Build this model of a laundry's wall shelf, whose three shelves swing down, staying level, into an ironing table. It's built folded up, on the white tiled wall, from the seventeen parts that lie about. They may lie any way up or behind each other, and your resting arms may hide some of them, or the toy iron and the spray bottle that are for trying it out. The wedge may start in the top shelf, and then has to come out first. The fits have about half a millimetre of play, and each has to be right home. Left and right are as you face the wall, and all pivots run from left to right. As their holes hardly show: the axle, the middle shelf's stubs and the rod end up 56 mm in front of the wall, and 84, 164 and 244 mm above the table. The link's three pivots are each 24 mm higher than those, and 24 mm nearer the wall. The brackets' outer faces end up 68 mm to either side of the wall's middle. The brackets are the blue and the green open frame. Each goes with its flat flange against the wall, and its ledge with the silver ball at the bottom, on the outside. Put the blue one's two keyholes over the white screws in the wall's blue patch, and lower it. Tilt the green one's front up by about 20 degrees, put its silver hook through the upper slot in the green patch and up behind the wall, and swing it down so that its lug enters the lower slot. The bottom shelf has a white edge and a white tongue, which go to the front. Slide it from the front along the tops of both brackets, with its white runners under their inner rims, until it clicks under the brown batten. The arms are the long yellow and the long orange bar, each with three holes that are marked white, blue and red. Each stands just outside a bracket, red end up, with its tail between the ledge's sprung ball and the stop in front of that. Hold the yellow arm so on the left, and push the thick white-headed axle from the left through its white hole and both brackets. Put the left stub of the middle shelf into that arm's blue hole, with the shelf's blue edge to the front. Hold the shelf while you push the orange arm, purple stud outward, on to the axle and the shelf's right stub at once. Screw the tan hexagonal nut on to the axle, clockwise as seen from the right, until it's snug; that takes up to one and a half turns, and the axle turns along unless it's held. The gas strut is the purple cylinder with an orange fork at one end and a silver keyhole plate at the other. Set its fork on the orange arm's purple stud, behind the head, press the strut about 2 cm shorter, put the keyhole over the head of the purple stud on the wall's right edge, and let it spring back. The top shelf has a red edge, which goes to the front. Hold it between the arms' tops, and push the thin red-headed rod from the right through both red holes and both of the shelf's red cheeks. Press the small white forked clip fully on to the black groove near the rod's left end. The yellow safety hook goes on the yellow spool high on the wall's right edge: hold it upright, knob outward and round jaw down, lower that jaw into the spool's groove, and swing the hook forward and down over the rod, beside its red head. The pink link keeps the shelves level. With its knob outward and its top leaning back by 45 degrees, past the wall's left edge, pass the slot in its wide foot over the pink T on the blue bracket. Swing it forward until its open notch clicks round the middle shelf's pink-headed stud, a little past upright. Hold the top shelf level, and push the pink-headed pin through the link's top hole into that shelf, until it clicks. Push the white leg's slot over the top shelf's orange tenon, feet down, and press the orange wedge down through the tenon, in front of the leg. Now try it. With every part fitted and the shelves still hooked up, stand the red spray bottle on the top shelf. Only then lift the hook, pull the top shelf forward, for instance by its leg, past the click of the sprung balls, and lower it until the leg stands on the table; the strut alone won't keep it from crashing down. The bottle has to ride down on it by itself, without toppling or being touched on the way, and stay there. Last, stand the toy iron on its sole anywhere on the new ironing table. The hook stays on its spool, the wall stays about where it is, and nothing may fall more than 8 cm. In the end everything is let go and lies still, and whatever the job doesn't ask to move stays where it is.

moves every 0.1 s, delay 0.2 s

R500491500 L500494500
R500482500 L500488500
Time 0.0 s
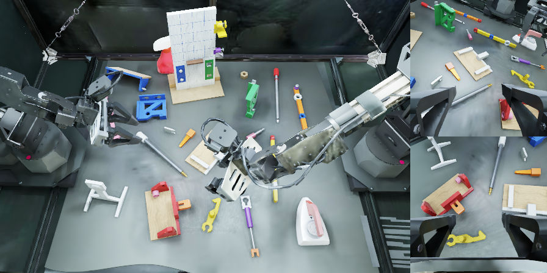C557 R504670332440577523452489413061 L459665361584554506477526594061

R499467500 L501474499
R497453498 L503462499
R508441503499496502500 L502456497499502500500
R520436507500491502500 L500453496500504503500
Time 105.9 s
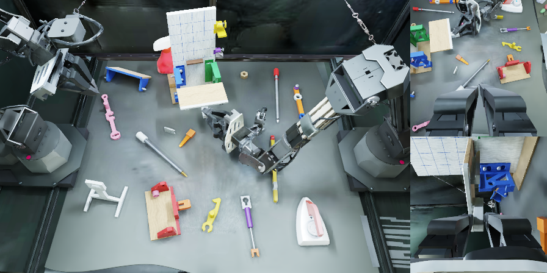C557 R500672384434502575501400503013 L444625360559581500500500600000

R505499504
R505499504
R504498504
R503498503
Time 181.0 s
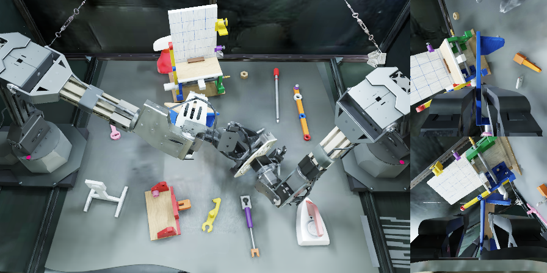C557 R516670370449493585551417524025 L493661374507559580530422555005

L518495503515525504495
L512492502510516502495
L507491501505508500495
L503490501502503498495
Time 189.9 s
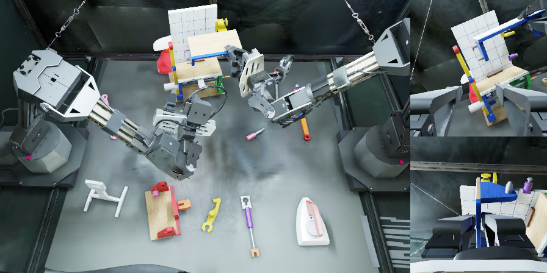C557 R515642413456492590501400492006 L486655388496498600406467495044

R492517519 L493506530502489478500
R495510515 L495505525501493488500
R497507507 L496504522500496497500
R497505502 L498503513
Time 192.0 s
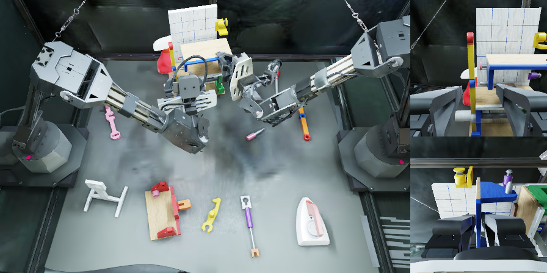C557 R510651418455497589502400497006 L483658404479500598402499479044

R495502507 L496497518
R497500504 L496496515
L497494512500501497500
L497493512500501496500
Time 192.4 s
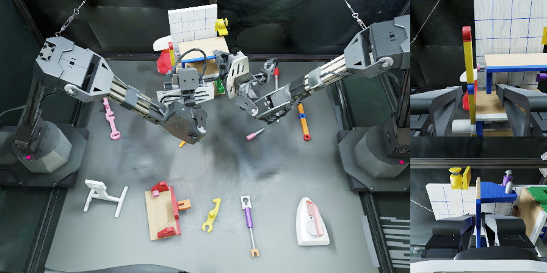C557 R509652421456496590501400496006 L482659412479499598402497479044

L498494511500500496500
L499494507500500497500
L499494507500500497500
L499494508500500497500
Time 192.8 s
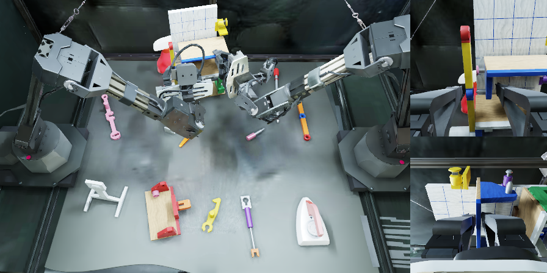C557 R509652421456496590501400496006 L481659415479500598402498479044

L499494509500500497500
L500494507500500497500
L500494504
L500494502
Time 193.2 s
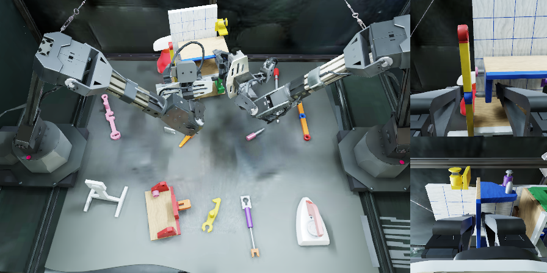C557 R509652422456496590501400496006 L481659418480500598402498480044

L499494502
L499494502500500497500
L500496501
L500498500
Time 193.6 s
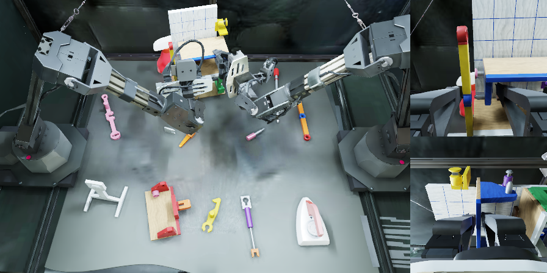C557 R509652422456496590501400496006 L481659418480500598402498480044

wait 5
R498500499501500500495
R497500499
R496500499
R496501498
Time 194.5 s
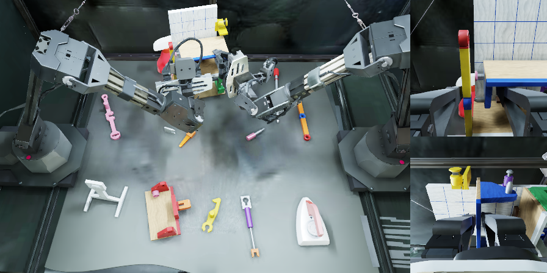C557 R508652422456496590501400496006 L481658418480500598402500480044

R497501498
R497501498
R498501498
R498501497
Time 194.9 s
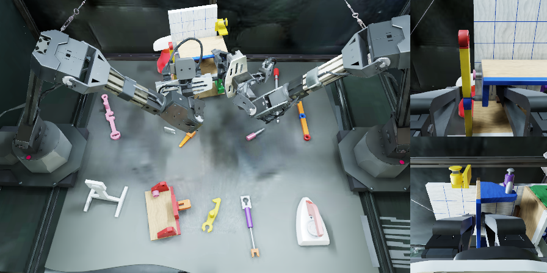C557 R508652422456495590502400496006 L481658418480500598402500480044

R498501497
R499501497
hold
hold
hold
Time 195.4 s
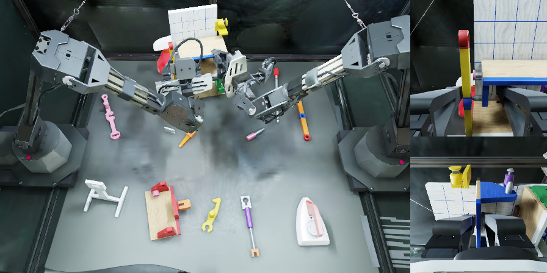C557 R508652422456495590502400496006 L481658418480500598402500480044

R499500498
R499500498
hold
R498500499
R496500499
R495501499
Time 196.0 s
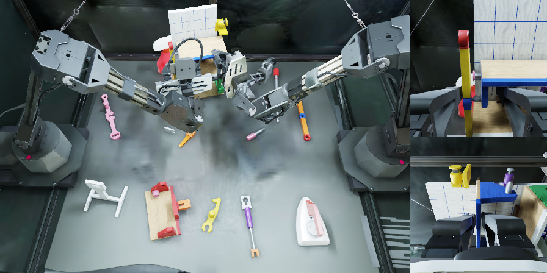C557 R507652422456495590501400496006 L481658418480500598402500480044

R495500499
R496500499
R495500499
R495500499
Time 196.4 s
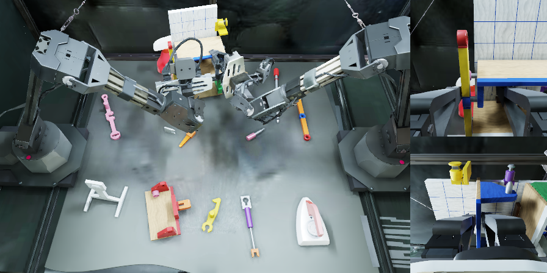C557 R506652421456495590501400495006 L481658418480500598402500480044

R495500500
R497500500
hold
hold
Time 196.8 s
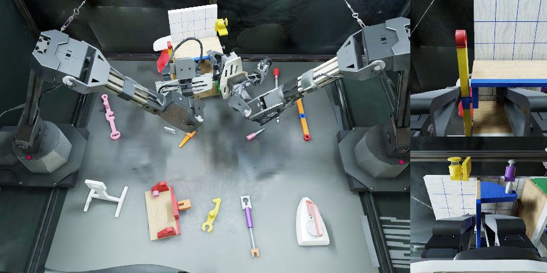C557 R504652421456495590501400495006 L481658419480500598402500480044

hold
L498500499
L495500499
L493499499
L491500498
L494500498
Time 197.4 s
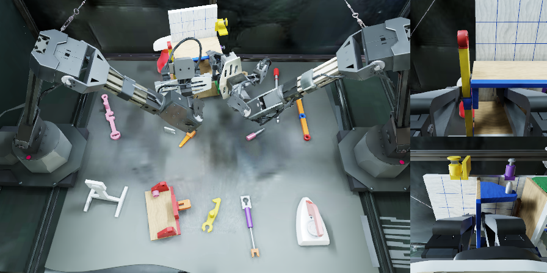C557 R504652421456495590501400495006 L480658419480500598402500480044

L496500499
L498500499
hold
hold
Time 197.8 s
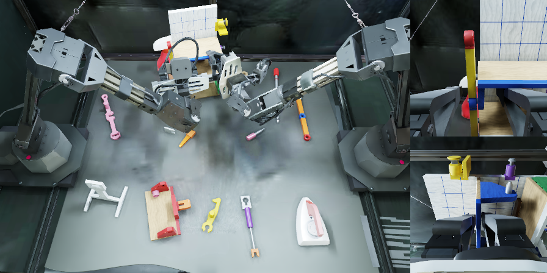C557 R504652421456495590501400495006 L478658419479500598402500479044

hold
L500500499500500500460
L500500499500500500460
L500500499500500500469
L500500499500500500483
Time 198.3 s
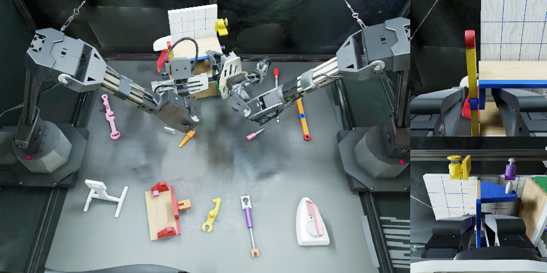C557 R504652421456495590501400495006 L478658418479500598402500479031

L500500499500500500483
L500500499500500500483
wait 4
R500501501500500500517
R500501501500500500517
R500501500500500500512
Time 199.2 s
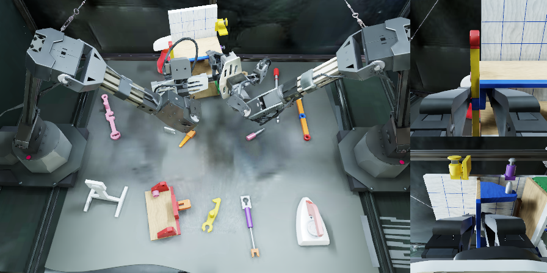C557 R504652421456495590501400495007 L478658418479500598402500479017

hold
hold
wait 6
R504500492500500500519
R509500484500500500519
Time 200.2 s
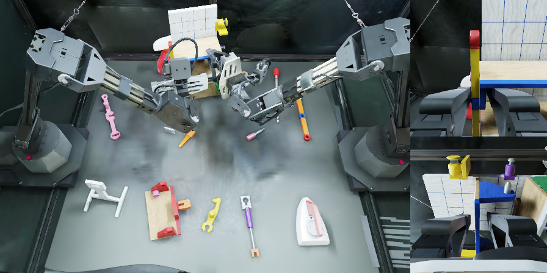C557 R504652421456495590501400495021 L478658418479500598402500479017

R513501473498501501511
R516498465496503503500
R523498467490509508500
R529500473484514511500
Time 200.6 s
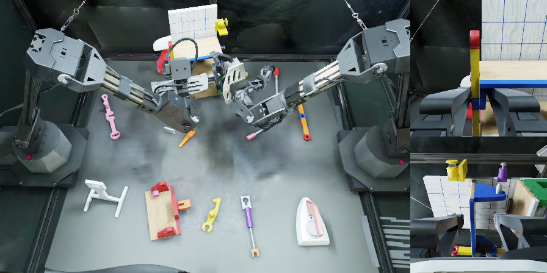C557 R507654416458497591501400497040 L478658418479500598402500479017

R536503480479519514500
R540505485476521515500
R541506489476522516500
R541506491476522516500
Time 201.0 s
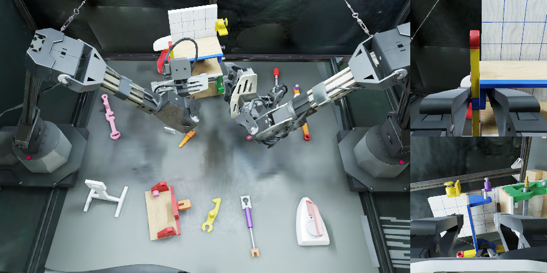C557 R518657407475510596514402514040 L478658418479500598402500479017

R541508493475522516500
R541509493475522516500
R541511496475522516500
R543513499475523515500
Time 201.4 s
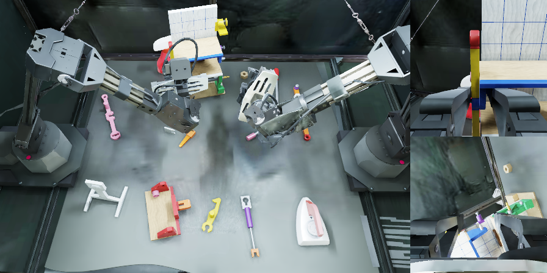C557 R533660404498535594539414533040 L478658418479500598402500479017

R544515502475523515500
R544516502475523515500
R543517502475523515500
R542518501475523515500
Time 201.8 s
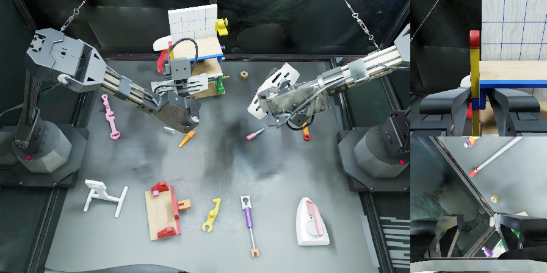C557 R547665402512562578564435541040 L478658418479500598402500479017

R540520501475523515500
R539521501475523515500
R537523502475523515500
R534524502475523516500
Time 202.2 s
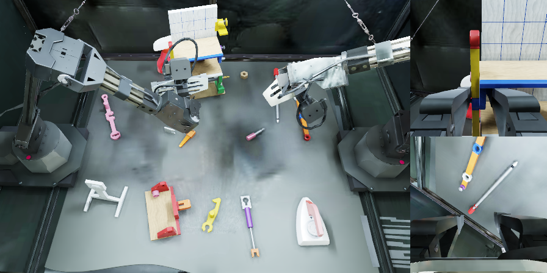C557 R562671402517584552585461535040 L478658418479500598402500479017

R531526501476523516500
R527528501476523516500
R519529500479520514500
R512529500481519512500
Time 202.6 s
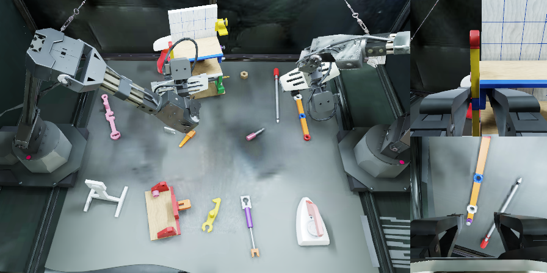C557 R574679403511597521597486518040 L478658418479500598402500479017

R505527498488512507500
R501525497494507504500
R499517497497502501500
R499510497
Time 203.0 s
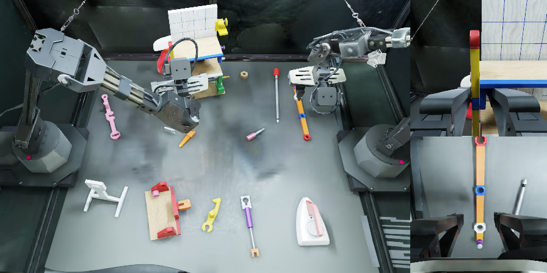C557 R579688403500600502600500501040 L478658418479500598402500479017

R499505498
R499504498
R499503498
R499503498
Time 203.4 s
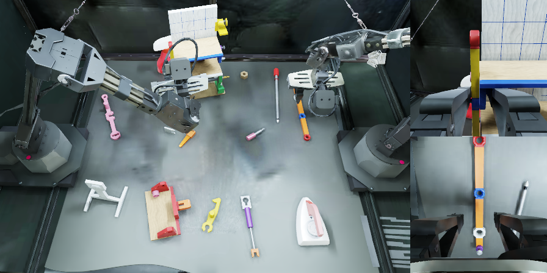C557 R579690403500600501600500501040 L478658418479500598402500479017

R499503499
R500502499
hold
hold
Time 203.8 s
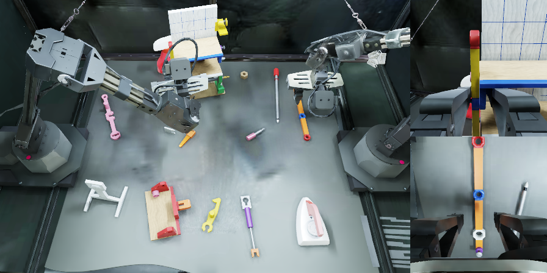C557 R578691403500600500600500500040 L478658418479500598402500479017

hold
R500509500
R500517500500500501500
R500516500
R500514500
R501513501
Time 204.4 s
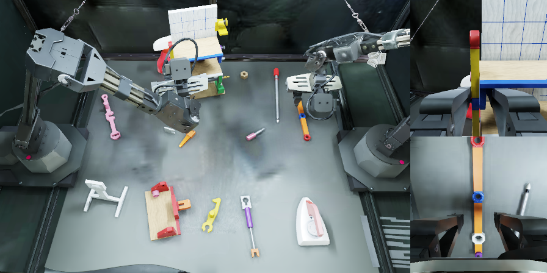C557 R578694402499600500600501500040 L478658418479500598402500479017

R502512501
R501509500
R501509500
R501508500
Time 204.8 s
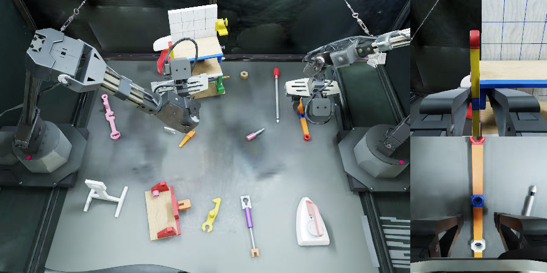C557 R578699402499600500600501500040 L478658418479500598402500479017

R501508500
R501507500
R500504501
hold
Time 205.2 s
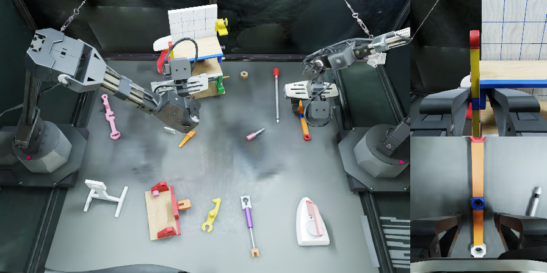C557 R578702402499600500600501500040 L478658418479500598402500479017

hold
hold
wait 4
R501501500500501499460
R501501500500501499460
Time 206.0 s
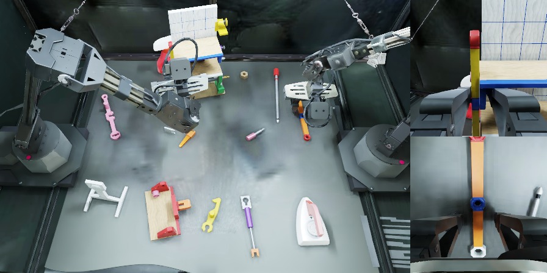C557 R578702402499600500600501500040 L478658418479500598402500479017

R500500500500500500500
R500500500500500500513
R500500500500500500513
R501500500500500500510
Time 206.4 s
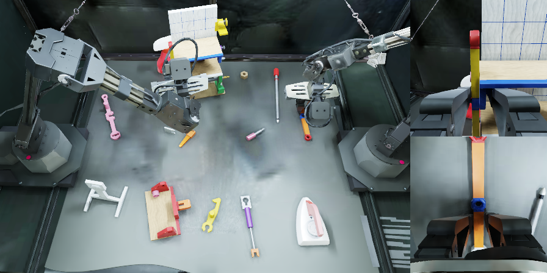C557 R579702402500600499600500500014 L478658418479500598402500479017

hold
R501500500500500500516
R501500500500500500515
R501500500500500499508
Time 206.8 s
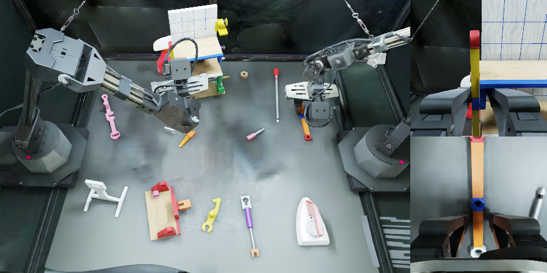C557 R579702402499600499600501500028 L478658418479500598402500479017

hold
hold
hold
hold
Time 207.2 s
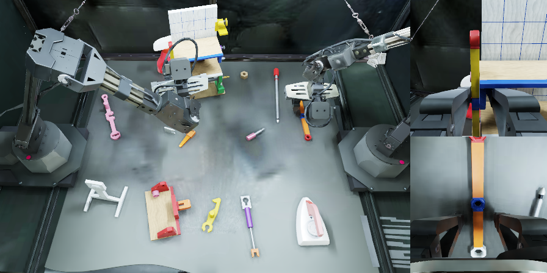C557 R579702402499600499600501500039 L478658418479500598402500479017

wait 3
R500491500
R500483500
R498470501
R495462504502500502500
R495461503
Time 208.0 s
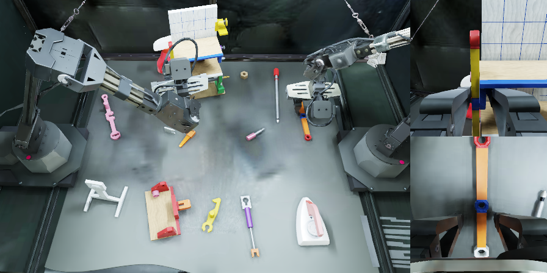C557 R580700401501600497600499500039 L478658418479500598402500479017

R494463504502501502500
R494467504502501502500
R495471503
R495480503
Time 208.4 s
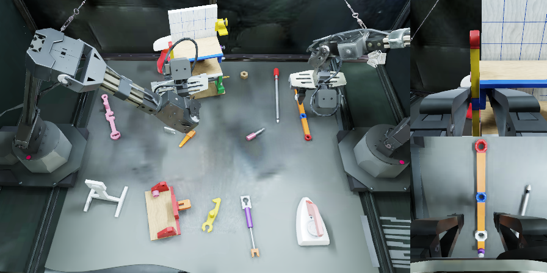C557 R580688402501600498600499500039 L478658418479500598402500479017

R495488503
R495493503
R495494503
R495494503
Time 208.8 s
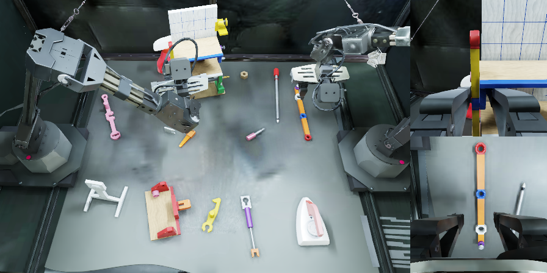C557 R580684402501600498600499500039 L478658418479500598402500479017

R496495502
R497497501
R498499500
hold
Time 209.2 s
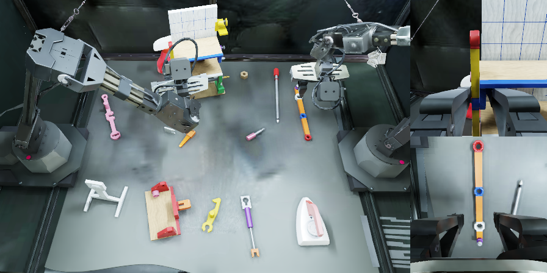C557 R579683402500600499600500499039 L478658418479500598402500479017

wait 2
R500506500
R502512500
R503518499
R504523497
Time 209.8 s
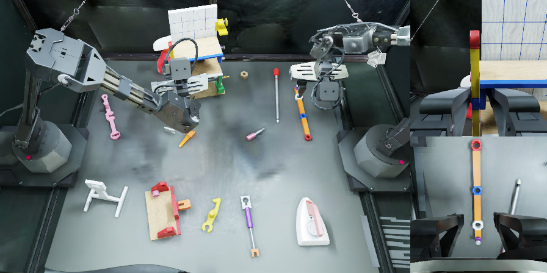C557 R578683403499600501600501499039 L478658418479500598402500479017

R505523496
R505520497
R505515496
R505510496
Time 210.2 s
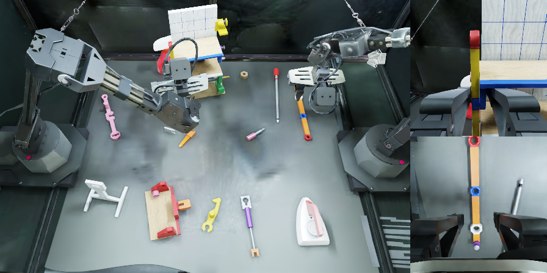C557 R578688403498600501600502499039 L478658418479500598402500479017

R505507496
R506506496
R505506496
R504504498
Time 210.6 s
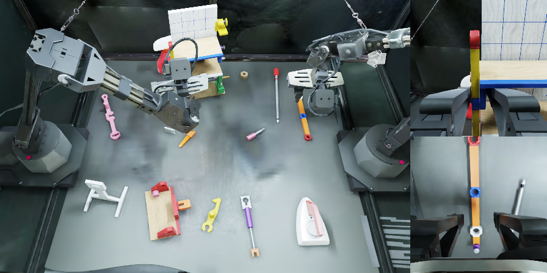C557 R578690403498600501600502499039 L478658418479500598402500479017

R503502499
R502501500
hold
hold
